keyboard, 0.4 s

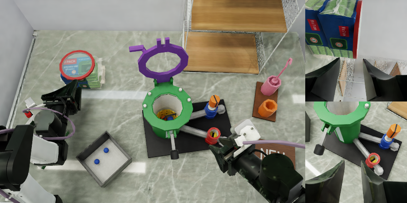R 154 668 190, -54 34 77, 82 0 57, 29. L -288 760 419, -4 12 99, -2 -99 12, 40. Camera 869, -3 90 43, 100 3 0

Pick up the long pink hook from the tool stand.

L> r2 s4 k1
